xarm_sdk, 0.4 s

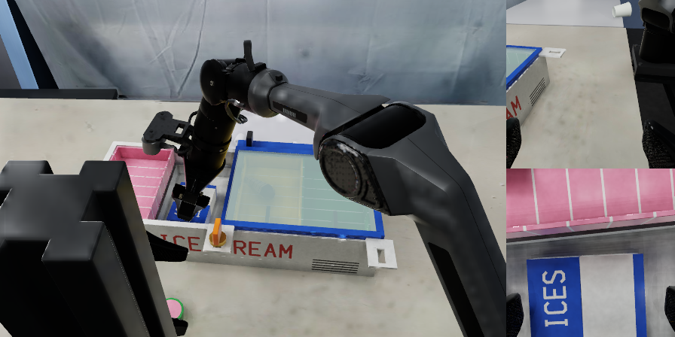R 373 67 69, 3 30 -95, 99 -13 -1, 99. L 131 49 153, 14 -95 -27, -99 -13 -4, 88. Camera -157 -48 592, 75 2 -66, 3 -100 0
right.set_servo_cartesian([373.2, 66.9, 69.4, -179.5, -17.6, 82.3])
right.set_gripper_position(845)
left.set_servo_cartesian([131.1, 48.7, 152.9, -170.9, -74.3, -91.4])
left.set_gripper_position(746)

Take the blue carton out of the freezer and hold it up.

right.set_servo_cartesian([370.3, 72.9, 46.4, -179.4, -17.4, 82.5])
right.set_gripper_position(848)
left.set_servo_cartesian([131.3, 48.7, 153.0, -170.9, -74.3, -91.2])
left.set_gripper_position(751)
